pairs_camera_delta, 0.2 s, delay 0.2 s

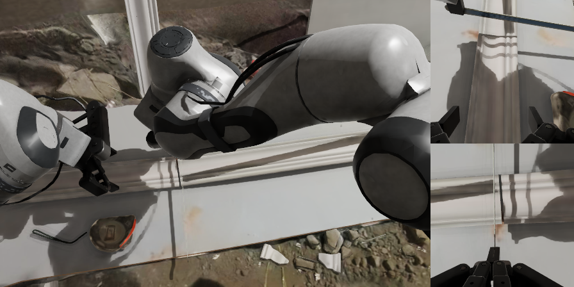R -84 -19 1011, -4 41 91, -99 7 -8, 2. L -225 63 977, 44 41 80, 18 83 -52, 88. Camera 963, 0 -47 -88

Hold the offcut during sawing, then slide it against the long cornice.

R: position x=-6 y=-5 z=+16 rotation rx=-1.5 ry=+0.3 rz=-4.5 grip=-1 | L: position x=-5 y=+2 z=-1 rotation rx=+6.3 ry=-0.9 rz=+1.5
